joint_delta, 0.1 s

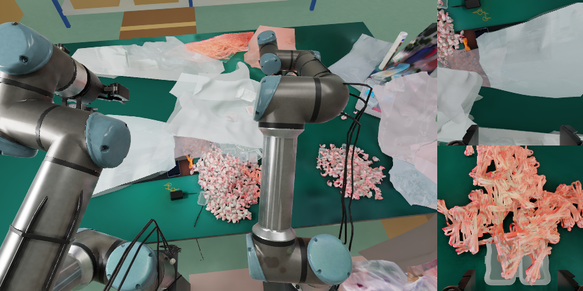R joints 84 -39 63 -106 -109 -68, 754 -282 22, -16 -30 -94, -89 45 1, 88. L joints 72 -127 112 -103 -81 -14, 373 309 436, 49 0 -87, 2 100 1, 87. Camera -114 24 934, 55 -1 -83, -4 -100 -2

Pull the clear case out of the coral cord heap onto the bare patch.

R498501513484500498500
